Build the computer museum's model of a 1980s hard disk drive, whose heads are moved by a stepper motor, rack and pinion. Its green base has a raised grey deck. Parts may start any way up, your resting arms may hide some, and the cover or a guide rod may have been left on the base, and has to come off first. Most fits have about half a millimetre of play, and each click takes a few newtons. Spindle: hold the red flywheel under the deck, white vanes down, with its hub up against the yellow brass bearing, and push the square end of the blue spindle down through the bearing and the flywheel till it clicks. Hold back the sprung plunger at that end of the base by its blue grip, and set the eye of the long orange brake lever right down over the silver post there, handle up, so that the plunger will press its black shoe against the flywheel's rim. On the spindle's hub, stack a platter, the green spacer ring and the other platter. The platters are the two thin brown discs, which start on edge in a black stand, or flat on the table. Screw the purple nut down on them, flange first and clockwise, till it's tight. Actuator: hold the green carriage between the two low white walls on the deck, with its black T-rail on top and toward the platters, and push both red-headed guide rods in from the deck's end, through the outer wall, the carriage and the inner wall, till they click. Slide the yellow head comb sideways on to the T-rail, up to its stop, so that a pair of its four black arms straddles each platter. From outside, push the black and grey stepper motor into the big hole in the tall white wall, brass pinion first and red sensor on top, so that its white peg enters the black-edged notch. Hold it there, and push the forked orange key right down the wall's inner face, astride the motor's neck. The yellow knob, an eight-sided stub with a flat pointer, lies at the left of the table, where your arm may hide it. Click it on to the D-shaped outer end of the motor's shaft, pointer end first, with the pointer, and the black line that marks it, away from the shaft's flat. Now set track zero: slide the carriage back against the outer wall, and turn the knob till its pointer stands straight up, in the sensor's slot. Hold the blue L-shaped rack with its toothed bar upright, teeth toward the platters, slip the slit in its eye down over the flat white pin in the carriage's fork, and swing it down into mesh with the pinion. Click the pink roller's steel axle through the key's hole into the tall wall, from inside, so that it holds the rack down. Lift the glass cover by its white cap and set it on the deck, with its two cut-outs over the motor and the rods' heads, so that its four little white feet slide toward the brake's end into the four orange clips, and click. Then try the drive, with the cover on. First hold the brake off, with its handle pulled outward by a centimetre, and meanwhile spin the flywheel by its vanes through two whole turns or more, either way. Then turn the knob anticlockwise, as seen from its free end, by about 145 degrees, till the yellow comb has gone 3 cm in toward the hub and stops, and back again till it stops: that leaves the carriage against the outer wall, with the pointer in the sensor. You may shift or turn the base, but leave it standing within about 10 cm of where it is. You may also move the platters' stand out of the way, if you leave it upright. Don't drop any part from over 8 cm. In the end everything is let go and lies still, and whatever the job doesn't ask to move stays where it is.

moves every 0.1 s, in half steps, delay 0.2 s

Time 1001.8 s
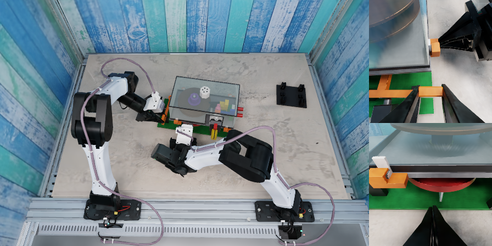C560 R497729371516537591599501483000 L474719379575564483476501403026

L494506502494510494490
L496506502494508494490
L498506500494506494490
L500506500496504496490
L500506500496504496490
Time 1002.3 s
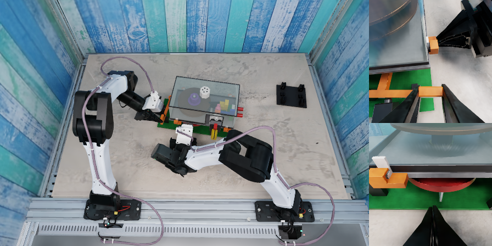C560 R497729371516537591599501483000 L473719380575564480473501404026

L500506500496504496490
L500506500496504496490
L500506500496504496490
L502506500496502496490
L502506500
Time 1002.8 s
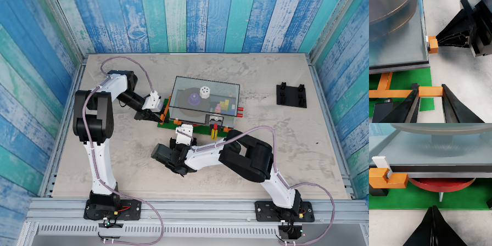C560 R497729371516537591599501483000 L473719380574563479472501404026

L502506500
L500506500
L500504500
hold
hold
